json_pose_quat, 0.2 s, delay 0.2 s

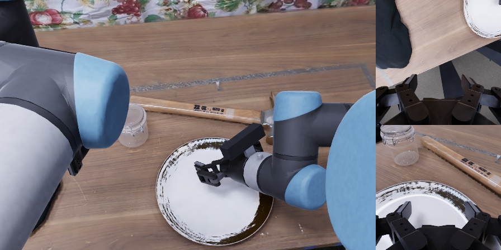R 516 -59 43, 65 42 -63, 53 -85 -2, 85. L 405 226 279, -18 1 -98, -42 -90 7, 70. Camera 95 56 793, 56 -7 -82, -13 -99 0
{"right": {"position": [0.516, -0.059, 0.043], "rotation": [0.128, -0.871, -0.244, -0.408], "gripper": 0.085}, "left": {"position": [0.405, 0.226, 0.279], "rotation": [0.015, 0.971, -0.219, -0.091], "gripper": 0.070}}

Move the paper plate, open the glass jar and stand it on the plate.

{"right": {"position": [0.563, 0.015, 0.055], "rotation": [0.251, -0.755, -0.370, -0.480]}, "left": {"position": [0.528, 0.187, 0.236], "rotation": [0.035, 0.982, -0.019, -0.185], "gripper": 0.061}}
